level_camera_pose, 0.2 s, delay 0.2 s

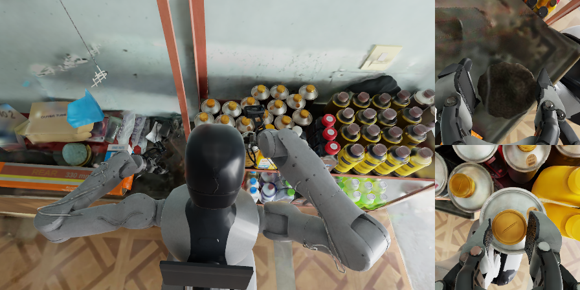R 136 817 473, -20 81 56, 97 10 20, 39. L -277 1148 497, 46 83 32, 62 -4 -78, 68. Camera 1331, 0 88 47, 100 -1 0
R534704368480581556597510520039 L431787374546583532562496422068

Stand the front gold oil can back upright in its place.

R534710369480581555597510520000 L430799369535590527564498423027
